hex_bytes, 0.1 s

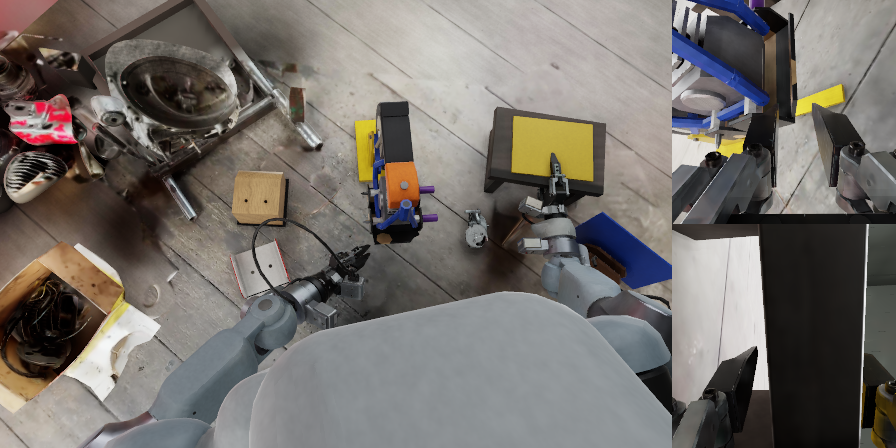R 529 1093 433, 3 7 100, 1 -100 7, 50. L 70 1044 196, 64 52 56, 4 71 -70, 22. Camera 1203, 0 97 24, 100 0 0

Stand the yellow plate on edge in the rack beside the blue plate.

80B8017C8800800800838800800800800800800C6E
